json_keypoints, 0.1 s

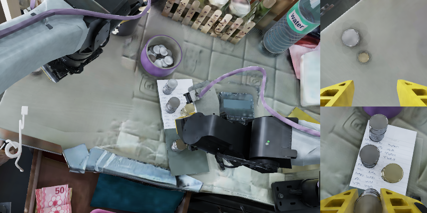R 185 -74 75, 55 16 -82, 31 -95 3, 23. L 313 191 88, 23 16 -96, 62 -79 2, 46. Camera 4 192 722, 30 -29 -91, -9 -96 27
{"right": {"points": [118.8, -93.3, 173.5, 178.5, -53.8, 74.8, 191.9, -94.7, 75.9]}, "left": {"points": [285.7, 172.3, 203.0, 333.3, 165.0, 88.2, 292.5, 217.1, 87.1]}}

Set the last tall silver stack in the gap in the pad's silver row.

{"right": {"points": [116.7, -82.8, 173.2, 184.8, -52.0, 78.8, 190.7, -71.2, 78.9]}, "left": {"points": [291.0, 187.9, 187.1, 336.0, 187.1, 70.9, 289.1, 235.5, 72.0]}}
